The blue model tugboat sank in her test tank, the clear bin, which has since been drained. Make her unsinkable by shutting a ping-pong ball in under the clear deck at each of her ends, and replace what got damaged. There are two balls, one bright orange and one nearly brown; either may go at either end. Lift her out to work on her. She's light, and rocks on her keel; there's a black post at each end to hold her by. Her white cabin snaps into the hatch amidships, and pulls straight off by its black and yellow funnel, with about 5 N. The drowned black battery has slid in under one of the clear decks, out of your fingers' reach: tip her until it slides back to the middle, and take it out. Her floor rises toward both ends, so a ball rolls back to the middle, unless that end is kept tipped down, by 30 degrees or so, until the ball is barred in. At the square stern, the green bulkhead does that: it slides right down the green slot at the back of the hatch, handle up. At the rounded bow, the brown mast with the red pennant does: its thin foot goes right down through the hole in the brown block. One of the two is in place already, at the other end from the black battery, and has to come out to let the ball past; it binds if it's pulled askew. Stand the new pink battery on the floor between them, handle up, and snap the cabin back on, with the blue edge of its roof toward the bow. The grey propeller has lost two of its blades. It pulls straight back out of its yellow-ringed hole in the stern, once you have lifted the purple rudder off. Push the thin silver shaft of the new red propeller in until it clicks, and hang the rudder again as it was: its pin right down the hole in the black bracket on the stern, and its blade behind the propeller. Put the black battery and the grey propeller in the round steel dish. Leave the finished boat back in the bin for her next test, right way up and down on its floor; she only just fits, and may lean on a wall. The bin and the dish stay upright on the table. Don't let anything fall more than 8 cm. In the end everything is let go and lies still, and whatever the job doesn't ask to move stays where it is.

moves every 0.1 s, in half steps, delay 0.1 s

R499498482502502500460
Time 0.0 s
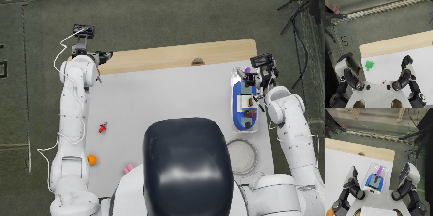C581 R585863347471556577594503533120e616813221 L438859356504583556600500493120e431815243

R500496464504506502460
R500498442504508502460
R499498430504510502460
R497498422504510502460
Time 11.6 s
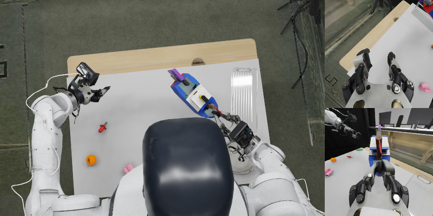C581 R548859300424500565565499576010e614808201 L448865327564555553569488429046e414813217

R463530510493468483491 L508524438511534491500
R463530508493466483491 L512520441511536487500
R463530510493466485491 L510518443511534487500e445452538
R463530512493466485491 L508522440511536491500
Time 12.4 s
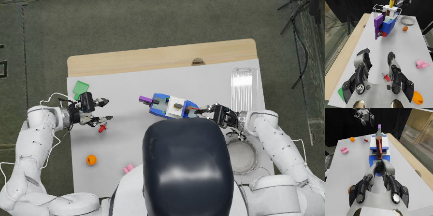C581 R532871302405524520521499598010e616813227 L454871303592532521524496403046e402802227

R473534508497468486491 L532536470508522495500
R477534510501472488491 L547548487502512498500
R481526509501480492491 L544534495502506498500
R485522507498486496491e490488557 L542530501
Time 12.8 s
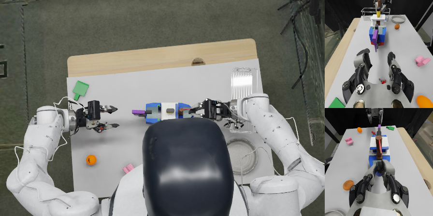C581 R527878304406533499498500600010e613813243 L461878298596527510510500401046e406804236

R490526503498490496491e494486554 L544528505
R496530502500490494491 L546524505
R498518502500494496491 L526514504
R498510502 L520510503e509500515
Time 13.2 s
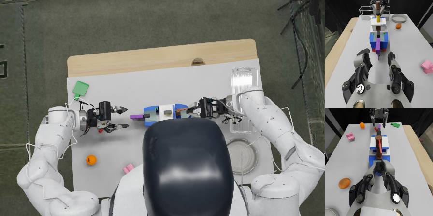C581 R525882304407535491491500600010e611812251 L470883298596527510510500400046e412807239

R498510500e503490518 L522508503e507498515
R498512498e505488520 L524508500
R502510498 L522506499
R504508500 L518504501
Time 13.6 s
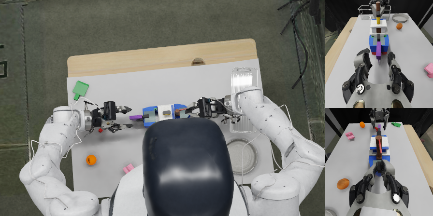C581 R525883304407536490490500599010e611811254 L473885299596528510510500400046e413807240

R502506502 L514502501
R500506502 L512504501
R500504500e505488516 L514504501
R500504500e507486518 L514504501
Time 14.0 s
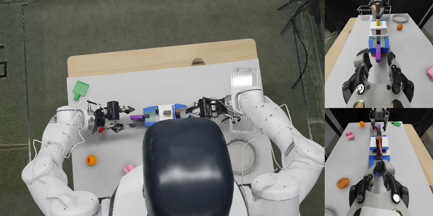C581 R525883304407535491490500600010e611810255 L476886299596527509510500400046e414808241

R504506498 L510504503
L506502500
hold
hold
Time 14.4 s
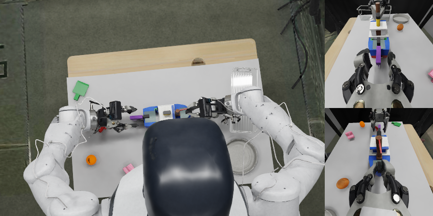C581 R525884304407535490490500599010e611809257 L478886299596527509510500400046e415809241

hold
hold
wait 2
L500500500500500500460
L500500500500500500460
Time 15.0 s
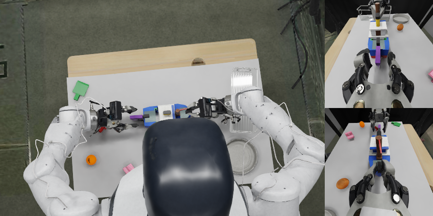C581 R525884304407535491490500600010e611809257 L478886299596527509510500400046e415809241

L500500500500500500467
L500500500500500500487
L500500500500500500488
L500500500500500500488
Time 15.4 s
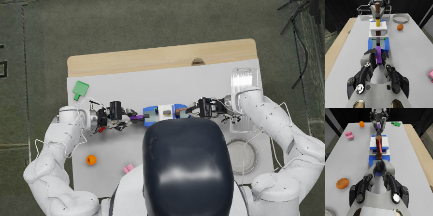C581 R525884304407535491490500600010e611809257 L478886299596527509510500400012e415809241

L500500500500500500488
hold
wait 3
L500496500
L500490500
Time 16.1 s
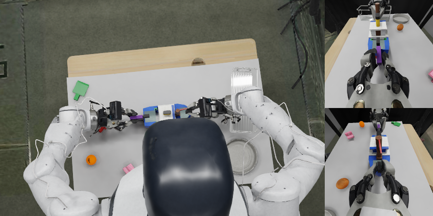C581 R525884304407535491490500600010e611809257 L478886299596527510510500400012e415808241

L498474500
L498460500
L498456504500500504490
L496460506499500510490
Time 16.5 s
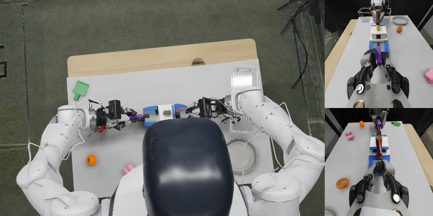C581 R525884304407536491490500600010e611809257 L478881299595529510510500401012e410806238

L491480511499502522490e460470493
L487500515496502530490e468470504
L487508517496502536490
L487510519498502536490
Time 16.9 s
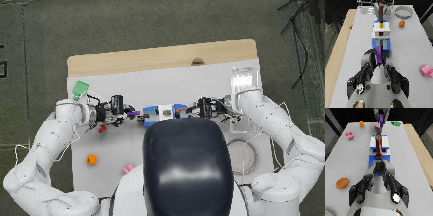C581 R525884304407536491490500600010e611809257 L475879302588546509511499401012e403801236

L487508521498502536490
L486510523498502536490e488478525
L488508525498502536490e490474533
L482512523497502538490
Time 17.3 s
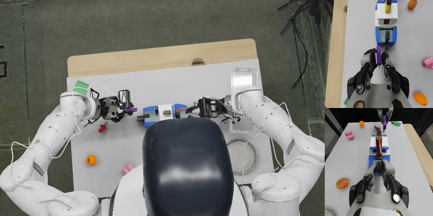C581 R525884304407536491490500600010e611809257 L472883306573568507511499401012e402799238

L486510523498502536490
L490510523498502536490
L490510523498502536490e513486543
L490512523498502536490e515484549
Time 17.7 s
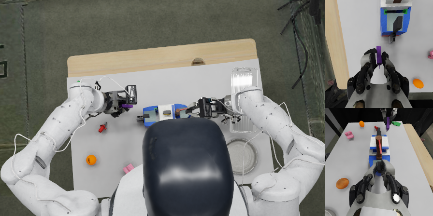C581 R525884304407536491490500600010e611809257 L467886310551586505511499401012e403797244

L486512525497502538490
L488512525498502536490
L486512525498502536490
L486512525497500538490
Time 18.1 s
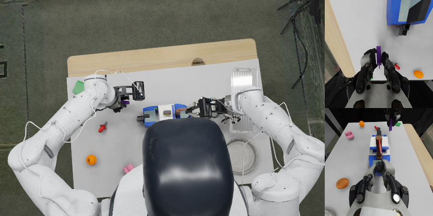C581 R525884304407536491490500600010e611809257 L464889314525597502511499401012e409796253

L488512525497500538490e549494551
L488514523498502536490e555494552
L482512527497502538490
L484514525495500538490
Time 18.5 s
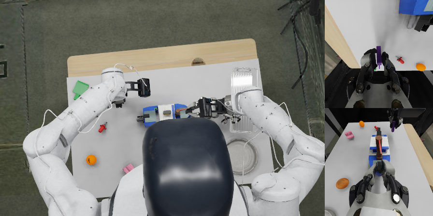C581 R525884304407536491490500600010e611809257 L460892319497600499511500401012e419796262

L489518521496500534490
L489520517498500528490
L491514511499500518490
L497512508499500508490
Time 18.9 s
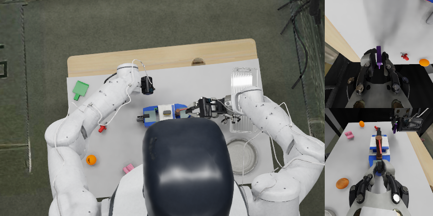C581 R525884304407536491490500600010e611809257 L458896322476597497511500401012e432797268

L498512506e519490513
L500514504500502502490e515490513
L495510508
L498512504500500504490
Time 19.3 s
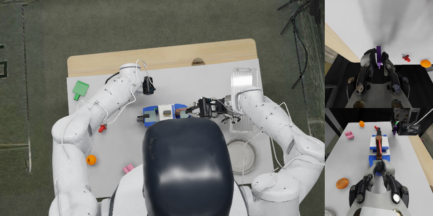C581 R525884304407536491490500600010e611809257 L457899323473596497511500401012e436797270

L500512502
L502512500
L502508500
hold
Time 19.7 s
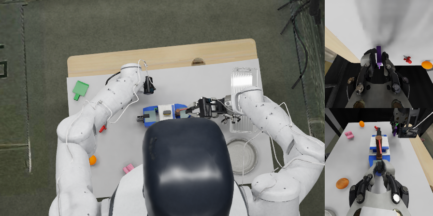C581 R525884304407536491490500600010e611809257 L457901323472596496512500401012e439797270

hold
hold
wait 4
L500500500500500500520
L500500500500500500520
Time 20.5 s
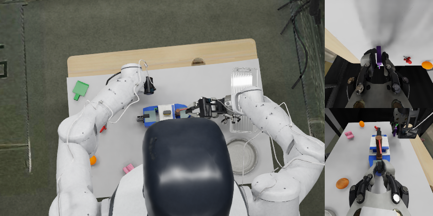C581 R525884304407536491490500600010e611809257 L457901323472596496511500401013e440797270

L500500500500500500516
hold
hold
hold
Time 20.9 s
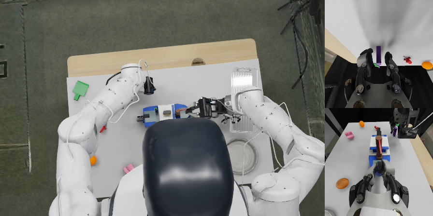C581 R525884304407536491490500600010e611809257 L457901323472596496511500401031e440797270

hold
L500496500
L502492500
L506470500500500496500
L510448503503500492500
L510432505505500480500
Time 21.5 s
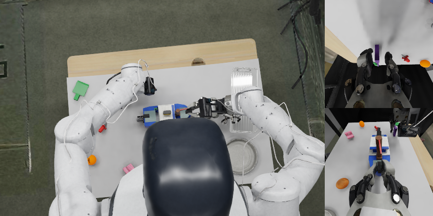C581 R525884304407536491490500600010e611809257 L458898322473596496511499401031e436796269

L512426501504500470500
L509436493506500466500
L513448483507500462500e410466472
L523470461505500460500e418476460
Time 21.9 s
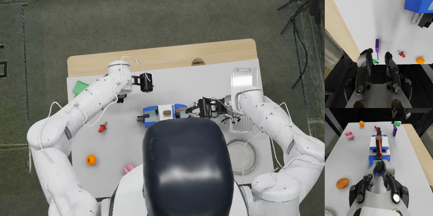C581 R525884304407536491490500600010e611809257 L460886322491600499510500401031e421792267

L523484451504500464500
L530496438503500462500
L530500436503500462500
L528502438503498462500
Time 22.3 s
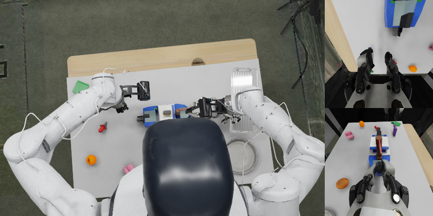C581 R525884304407536491490500600010e611809257 L467882311523597502510500401031e405789256

L528504440503498462500
L519520451504498464500
L512536465502498464500
L503556478502498464500
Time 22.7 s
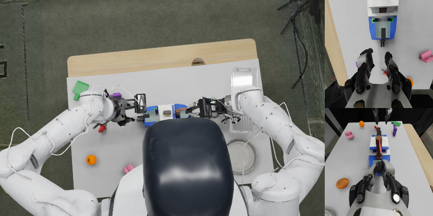C581 R525884304407536491490500600010e611809257 L473883302547588505510501400031e398790246

L497564488502498466500
L495546490499498482500
L502536494499498490500
L516530501501500490500
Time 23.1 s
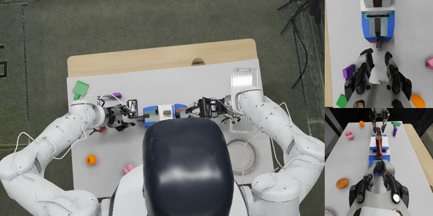C581 R525884304407536491490500600010e611809257 L474893299566575507511500401031e401795243

L512534499501500492500
L510528501501500492500
L506522500
L506516500
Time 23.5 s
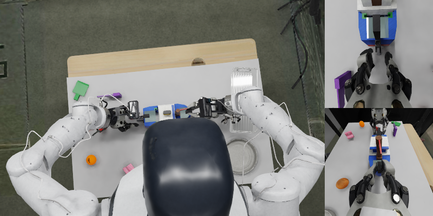C581 R525884304407536491490500600010e611809257 L477899299571571507510500400031e405799245

L508512503
L510510503
L510510503500498498500
L508510501
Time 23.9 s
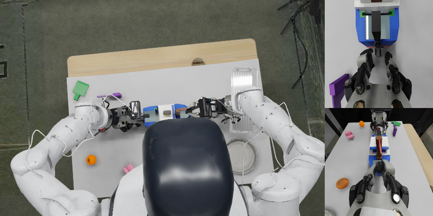C581 R525884304407536491490500600010e611809257 L479901299571570507510499401031e407800245

L504510500
L502504500
hold
hold
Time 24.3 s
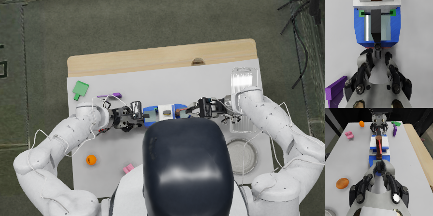C581 R525884304407536491490500600010e611809257 L479903299571570507511499401031e409801246

hold
L500500502500500500469
L500502500500500500469
L500500500500500500482
L500500500500500500487
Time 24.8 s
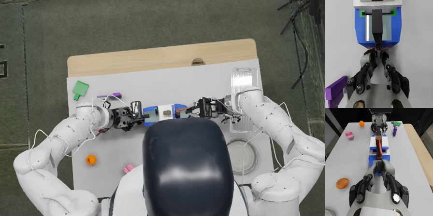C581 R525884304407536491490500600011e611809257 L479903299571570507511499401013e409801246

L500500500500500500487
L500500500500500500487
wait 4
L496500500
L494500500
L480500499
L464500498
L457494485
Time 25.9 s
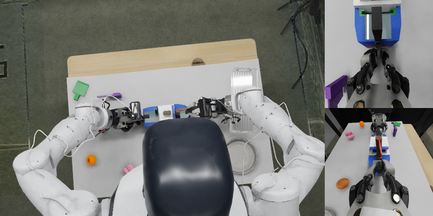C581 R525884304407536491490500600011e611809257 L478902299572569507510499401013e408800245

L462484475500502502490
L491466449500504502490
L515452429500506502490
L538442416500508500490
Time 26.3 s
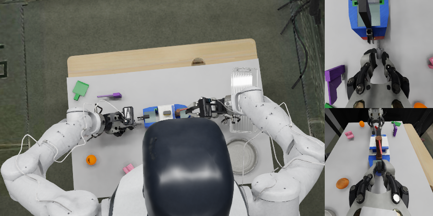C581 R525884304407536491490500600011e611809257 L472898291570571506509499400013e401796241

L546442419500506500490
L558456442500506500490
L567470464500506500490
L565478480502506500490
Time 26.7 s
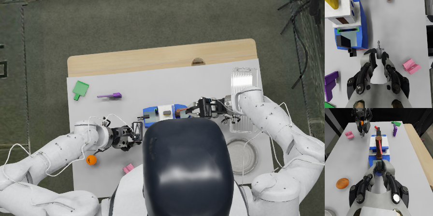C581 R525884304407536491490500600011e611809257 L482889278569572503505499400013e395792234

L569484485
L571488489500504500490
L575488489498506500490
L550492495e522524501
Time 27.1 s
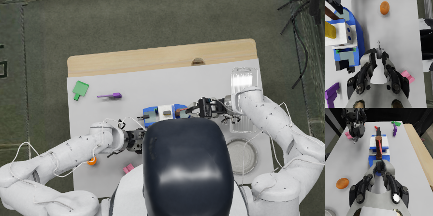C581 R525884304407536491490500600011e611809257 L495886275569573501502500400013e398796236

L550492497e524526502
L561494494500502500490
L577488491500506500490
L550490495
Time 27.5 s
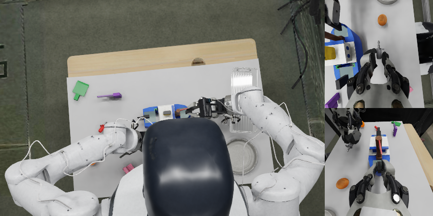C581 R525884304407536491490500600011e611809257 L507885274568573499499499400013e404801238

L550490497502504500490
L560492496
L577488493500504500490
L548492495
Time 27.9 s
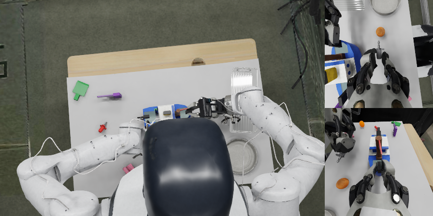C581 R525884304407536491490500600011e611809257 L517884272568573498497500400013e410805241

L548494497500504500490
L560496496
L577490493502504500490
L546494495
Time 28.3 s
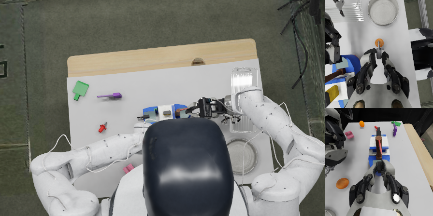C581 R525884304407536491490500600011e611809257 L531882271567574496494500400013e419809244

L545504493
L555514490
L574512479498502500490
L543508485
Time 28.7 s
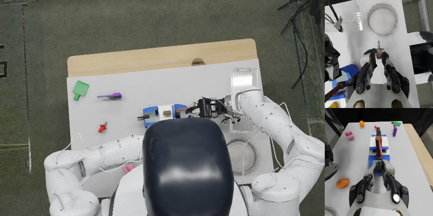C581 R525884304407536491490500600011e611809257 L542883269567574495493500400013e428813246

L539514489e539516491
L551524483e553518488
L568522473
L543514483
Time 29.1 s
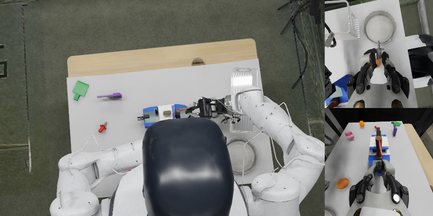C581 R525884304407536491490500600011e611809257 L552886265567574495493500400013e438816245

L541516485
L555522484
L568522473
L543516483
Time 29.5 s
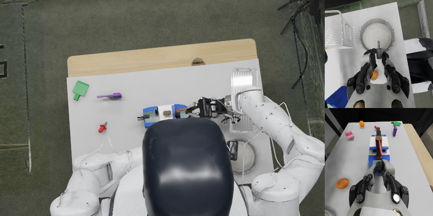C581 R525884304407536491490500600010e611809257 L563890262567574495493500400013e448817244

L533520486
L533526490
L537524484
L527522490
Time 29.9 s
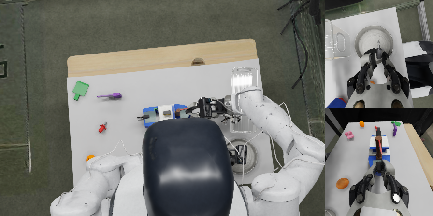C581 R525884304407536491490500600010e611809257 L571894259567574495492500400013e457818243

L515522493
L506522496
L504520498
L504516500
